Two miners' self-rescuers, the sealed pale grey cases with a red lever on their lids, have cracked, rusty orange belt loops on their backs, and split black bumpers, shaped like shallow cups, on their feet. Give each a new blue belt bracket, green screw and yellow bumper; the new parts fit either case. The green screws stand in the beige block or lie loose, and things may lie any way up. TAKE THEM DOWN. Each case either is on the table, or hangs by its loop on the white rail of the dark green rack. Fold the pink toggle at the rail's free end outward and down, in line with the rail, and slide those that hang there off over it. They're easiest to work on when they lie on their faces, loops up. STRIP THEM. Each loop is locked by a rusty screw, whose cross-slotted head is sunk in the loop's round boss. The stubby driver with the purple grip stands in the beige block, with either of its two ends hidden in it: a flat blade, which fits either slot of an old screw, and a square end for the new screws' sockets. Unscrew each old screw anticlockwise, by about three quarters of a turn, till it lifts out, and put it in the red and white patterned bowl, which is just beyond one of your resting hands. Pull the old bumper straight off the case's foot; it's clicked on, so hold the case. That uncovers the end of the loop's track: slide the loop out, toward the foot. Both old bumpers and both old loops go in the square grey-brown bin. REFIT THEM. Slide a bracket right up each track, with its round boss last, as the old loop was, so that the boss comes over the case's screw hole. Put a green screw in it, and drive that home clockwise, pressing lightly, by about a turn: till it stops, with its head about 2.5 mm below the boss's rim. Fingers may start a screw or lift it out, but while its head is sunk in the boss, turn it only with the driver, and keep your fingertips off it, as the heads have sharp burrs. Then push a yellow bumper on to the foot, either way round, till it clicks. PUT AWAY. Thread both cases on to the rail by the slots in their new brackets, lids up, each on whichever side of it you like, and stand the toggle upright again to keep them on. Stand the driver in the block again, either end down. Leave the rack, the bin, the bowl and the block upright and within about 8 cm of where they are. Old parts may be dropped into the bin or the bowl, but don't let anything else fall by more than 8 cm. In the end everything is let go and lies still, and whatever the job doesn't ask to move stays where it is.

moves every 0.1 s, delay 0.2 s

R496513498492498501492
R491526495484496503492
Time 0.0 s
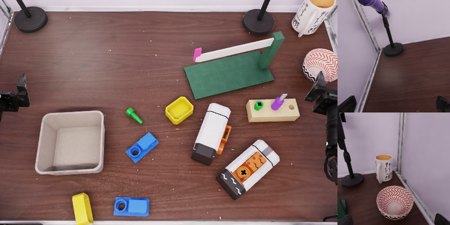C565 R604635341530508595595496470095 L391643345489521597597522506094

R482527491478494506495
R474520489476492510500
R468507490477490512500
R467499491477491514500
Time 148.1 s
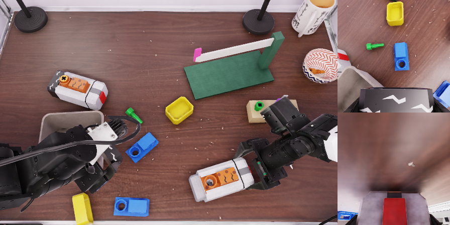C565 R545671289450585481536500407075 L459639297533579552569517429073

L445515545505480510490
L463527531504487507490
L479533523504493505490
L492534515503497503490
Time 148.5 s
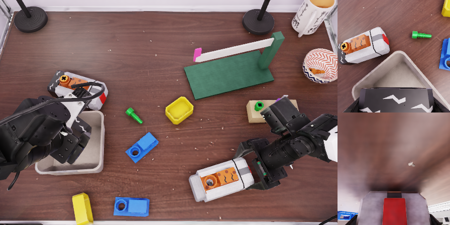C565 R545671289450585481536500407075 L440642310512580559583525449073

L497534512502499502490
L496528510501498503490
L494523508500498504490
L496514508501499503490
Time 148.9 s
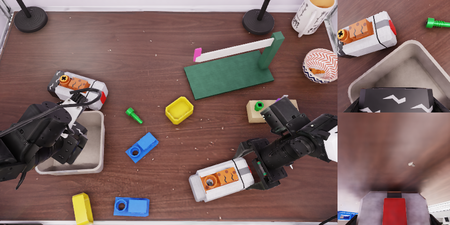C565 R545671289450585481536500407075 L438652310509580559583526451073

L496509508502499502490
L496506508502499502490
L496505508501499503490
L497504508501499503490
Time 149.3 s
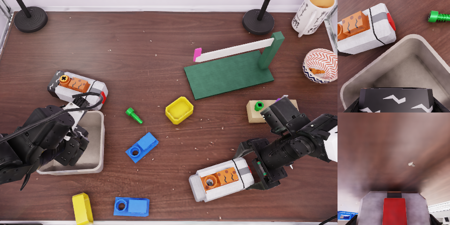C565 R545671289450585481536500407075 L438655310509581558583527451073

L497504507501499503490
L497503507
L498501505
L499500503
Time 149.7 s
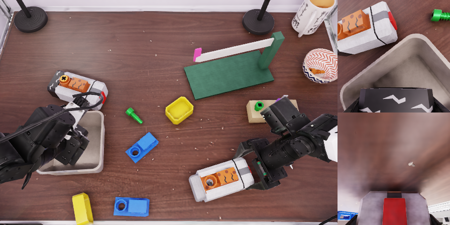C565 R545671289450585481536500407075 L437656311507581559583528451073

hold
hold
hold
hold
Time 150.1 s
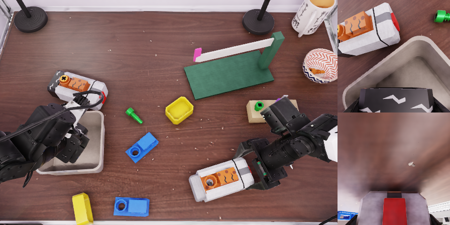C565 R545671289450585481536500407075 L437656312506580560583529452073

L500500499500500500522
L500500499500500500522
L500500499500500500521
hold
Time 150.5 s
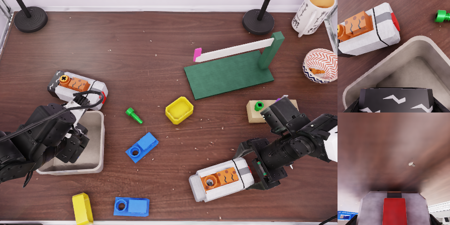C565 R545671289450585481536500407075 L437656312506580560583529452092

L498501498499500500500
L497502496498500501500
L495494494497500502500
L493488492496500503500
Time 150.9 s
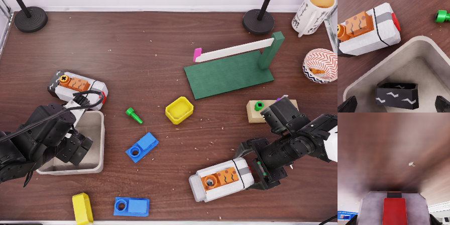C565 R545671289450585481536500407075 L437656312506580560583530452093

L496473492496500502500
L501458495
L516454495500503496500
L526460492501505493500
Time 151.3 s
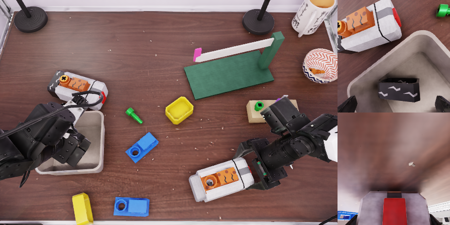C565 R545671289450585481536500407075 L436651311504581558582530451093

L546475482499510491500
L562484476498514488500
L579493470496518487500
L589501467495521486500
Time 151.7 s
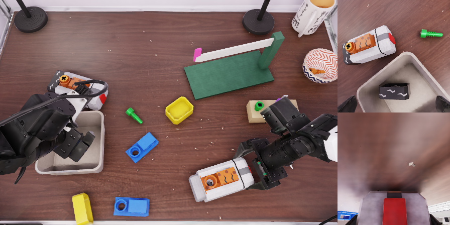C565 R545671289450585481536500407075 L447641309515579560579527444093

L595503465494522485500
L598501464494523484500
L598499464494524483500
L598498463493524484500
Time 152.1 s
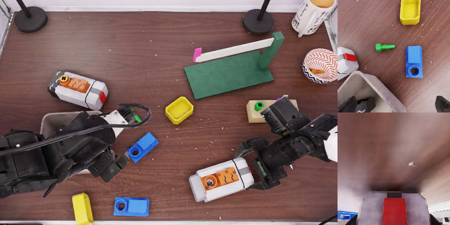C565 R545671289450585481536500407075 L472645299533580550565519426093

L596499461492525485500
L596499460492526486500
L587499462493525488500
L578499465494523490500
